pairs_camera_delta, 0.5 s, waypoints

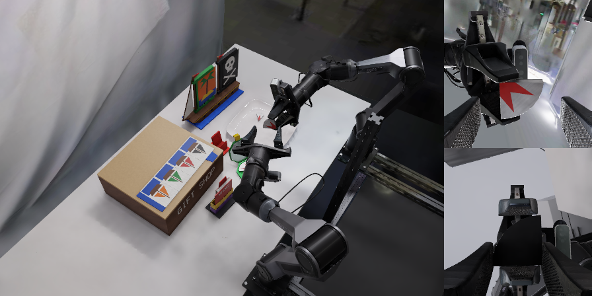R 152 -79 1098, -67 68 -30, 31 63 71, 39. L 128 -46 1084, 28 -77 57, -92 -5 39, 68. Camera 1158, 0 -61 -79

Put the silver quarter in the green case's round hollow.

R: rotation rx=+0.0 ry=+0.1 rz=+0.0 grip=-10 | L: position x=+6 y=-17 z=+15 rotation rx=+0.4 ry=-0.5 rz=+0.1 grip=-1
